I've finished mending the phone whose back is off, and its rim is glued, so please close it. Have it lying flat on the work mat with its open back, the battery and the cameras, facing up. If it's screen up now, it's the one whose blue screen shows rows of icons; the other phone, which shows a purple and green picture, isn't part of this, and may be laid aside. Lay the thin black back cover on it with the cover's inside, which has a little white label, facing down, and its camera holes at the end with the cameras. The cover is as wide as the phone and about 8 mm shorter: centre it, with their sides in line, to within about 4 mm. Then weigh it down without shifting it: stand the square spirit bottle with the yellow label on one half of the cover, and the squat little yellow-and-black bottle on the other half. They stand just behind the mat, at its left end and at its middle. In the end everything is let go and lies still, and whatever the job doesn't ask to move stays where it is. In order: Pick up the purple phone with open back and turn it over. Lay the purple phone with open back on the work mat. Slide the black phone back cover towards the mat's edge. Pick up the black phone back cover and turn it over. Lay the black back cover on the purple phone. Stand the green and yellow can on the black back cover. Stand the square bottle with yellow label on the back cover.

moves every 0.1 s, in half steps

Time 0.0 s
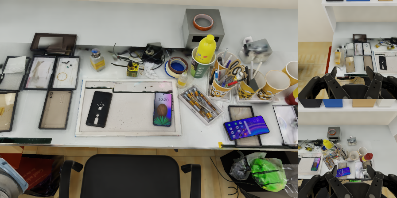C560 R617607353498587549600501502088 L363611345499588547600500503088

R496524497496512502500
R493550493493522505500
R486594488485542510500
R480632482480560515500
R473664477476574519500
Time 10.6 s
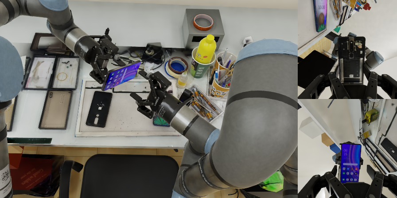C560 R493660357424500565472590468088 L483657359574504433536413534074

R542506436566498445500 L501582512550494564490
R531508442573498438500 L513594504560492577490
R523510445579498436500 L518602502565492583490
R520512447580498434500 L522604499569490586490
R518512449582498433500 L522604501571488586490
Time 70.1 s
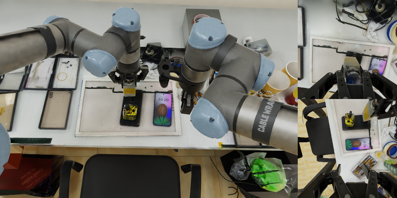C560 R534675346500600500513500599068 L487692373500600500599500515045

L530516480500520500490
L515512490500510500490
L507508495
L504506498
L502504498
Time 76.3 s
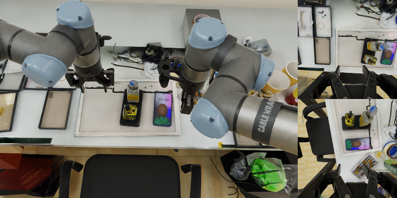C560 R534675346500600500513500599068 L460673354500600500600500506070

hold
hold
hold
hold
hold
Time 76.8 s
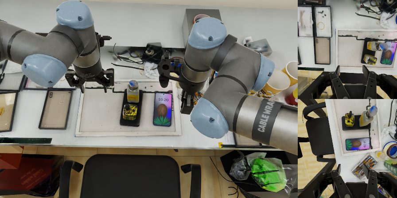C560 R534675346500600500513500599068 L460673354500600500600500506070

done
